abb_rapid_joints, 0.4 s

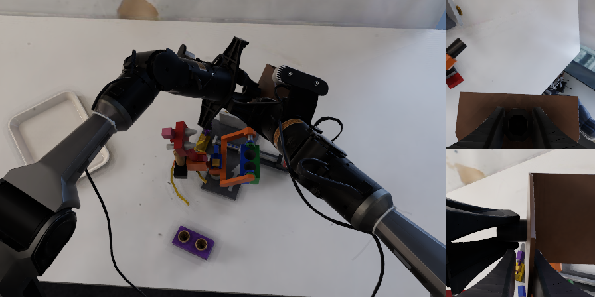R joints 35 88 -68 -32 27 75, 375 -51 257, 74 28 -61, -3 -89 -45, 12. L joints -30 108 -97 -35 47 -65, 418 -22 241, 34 -63 -70, 67 -36 65, 22. Camera -1 -14 873, 43 4 -90, 6 -100 -2
T_ROB_R: MoveAbsJ [34.5,87.9,-67.7,-31.9,27.0,74.9], vmax, fine, tool0;
T_ROB_R: g_MoveTo 12.0;
T_ROB_L: MoveAbsJ [-29.9,108.5,-97.0,-35.1,47.1,-64.6], vmax, fine, tool0;
T_ROB_L: g_MoveTo 22.1;

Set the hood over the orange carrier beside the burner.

T_ROB_R: MoveAbsJ [36.5,81.5,-66.0,-29.9,32.6,73.1], vmax, fine, tool0;
T_ROB_R: g_MoveTo 10.9;
T_ROB_L: MoveAbsJ [-29.9,108.4,-97.0,-35.4,47.1,-64.6], vmax, fine, tool0;
T_ROB_L: g_MoveTo 0.0;
